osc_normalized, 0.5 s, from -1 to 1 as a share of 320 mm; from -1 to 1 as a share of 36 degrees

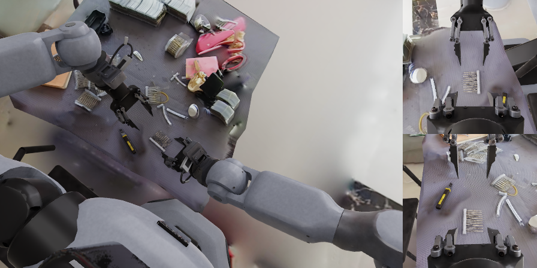R 274 186 38, 6 70 -71, 100 -9 0, 57. L 283 280 96, -4 -47 -88, -100 9 0, 57. Camera 148 -28 970, 22 16 -96, 59 -80 0

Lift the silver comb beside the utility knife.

[0.007, 0.047, -0.077, 0.000, 0.000, 0.000, -0.29, 0.000, 0.000, 0.000, 0.000, 0.000, 0.000, -0.27]
